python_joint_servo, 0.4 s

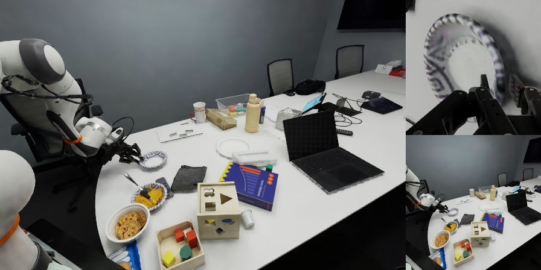R joints 41 55 -8 -98 -55 137 46, 572 251 33, 36 -53 -77, -44 63 -64, 31. Camera 23 -415 646, 77 38 -51, 42 -91 -5
arm.servo_j([0.722, 0.966, -0.139, -1.709, -0.964, 2.392, 0.805])
arm.gripper.move(0.031)

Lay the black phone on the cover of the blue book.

arm.servo_j([0.734, 0.928, -0.132, -1.733, -0.955, 2.370, 0.799])
arm.gripper.move(0.030)
